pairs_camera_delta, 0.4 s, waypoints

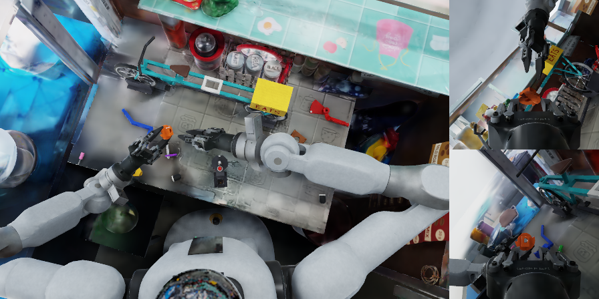R -113 -44 990, -85 -18 50, 53 -37 76, 36. L -175 -50 1021, 74 -65 -15, 49 39 78, 43. Camera 1182, 0 -18 -98

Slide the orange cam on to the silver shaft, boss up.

R: position x=-6 y=-7 z=-1 rotation rx=+0.2 ry=-4.7 rz=+2.1 grip=+1 | L: position x=-1 y=-9 z=-2 rotation rx=+0.2 ry=+0.1 rz=+0.0 grip=-13
